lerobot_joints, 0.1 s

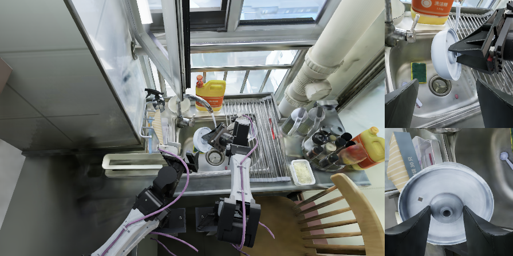R joints -13 67 43 -21 -37 37, 304 -85 150, 68 46 -57, -23 -60 -76, 40. L joints -43 23 26 -12 -19 -21, 213 0 222, 91 -38 -14, -33 -89 31, 69. Camera -114 -4 982, 50 -2 -87, -4 -100 0
{"right_j1.pos": -13.2, "right_j2.pos": 67.5, "right_j3.pos": 42.8, "right_j4.pos": -20.7, "right_j5.pos": -37.2, "right_j6.pos": 36.6, "right_grip.pos": 45, "left_j1.pos": -42.6, "left_j2.pos": 22.7, "left_j3.pos": 26.0, "left_j4.pos": -11.7, "left_j5.pos": -19.5, "left_j6.pos": -21.3, "left_grip.pos": 80}

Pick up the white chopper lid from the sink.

{"right_j1.pos": -14.7, "right_j2.pos": 62.7, "right_j3.pos": 43.4, "right_j4.pos": -20.2, "right_j5.pos": -42.8, "right_j6.pos": 43.8, "right_grip.pos": 32, "left_j1.pos": -47.6, "left_j2.pos": 24.5, "left_j3.pos": 26.0, "left_j4.pos": -10.9, "left_j5.pos": -29.2, "left_j6.pos": -24.9, "left_grip.pos": 81}
